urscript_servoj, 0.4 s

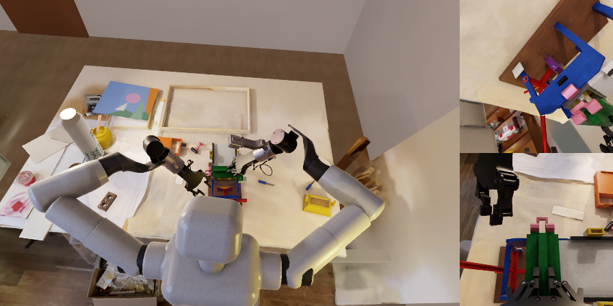R joints 107 50 -97 -100 65 33 57, 384 -29 207, -6 70 -71, 100 9 1, 12. L joints -139 56 130 -115 122 9 62, 292 65 205, -16 -65 -75, 71 -60 36, 31. Camera -195 -36 1152, 57 1 -82, 6 -100 3
servoj([1.8759, 0.8662, -1.6873, -1.7481, 1.1394, 0.5694, 0.9981]) # right
rq_move(212) # right
servoj([-2.4320, 0.9732, 2.2759, -2.0026, 2.1266, 0.1584, 1.0821]) # left
rq_move(144) # left

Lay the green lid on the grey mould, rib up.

servoj([1.8643, 0.8706, -1.6920, -1.7577, 1.1357, 0.5610, 0.9843]) # right
rq_move(255) # right
